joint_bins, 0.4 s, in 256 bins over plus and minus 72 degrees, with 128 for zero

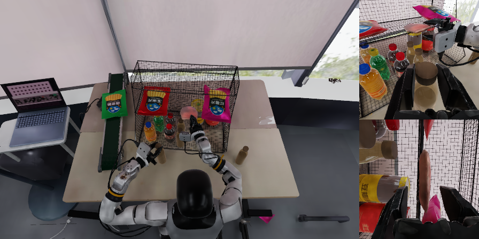R joints -57 -26 40 -4 -55 39 34, 444 -27 218, 97 23 -11, 10 3 99, 42. L joints -4 74 32 -36 -91 44 -9, 286 134 253, 74 -65 -18, -66 -75 1, 26. Camera -156 47 1129, 55 -1 -83, -4 -100 -1

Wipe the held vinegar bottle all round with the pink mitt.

128 128 127 130 129 127 127 129 128 128 128 128 128 128 128 0
